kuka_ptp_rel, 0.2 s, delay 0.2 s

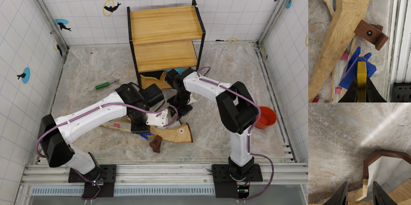R joints 37 114 82 -64 -18 83, 247 -59 57, -25 19 -95, -73 -68 6, 30. L joints -56 87 77 -76 4 36, 146 74 166, -1 -10 -99, -100 2 1, 9. Camera -179 5 951, 49 3 -87, 0 -100 -4

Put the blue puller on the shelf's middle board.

R: PTP_REL {A1 -0.08, A2 -6.08, A3 -2.80, A4 2.54, A5 4.53, A6 -2.63}
R: GRIP(30.1)
L: PTP_REL {A1 -0.40, A2 -2.25, A3 -1.63, A4 6.22, A5 -2.34, A6 -4.27}
L: GRIP(0.0)
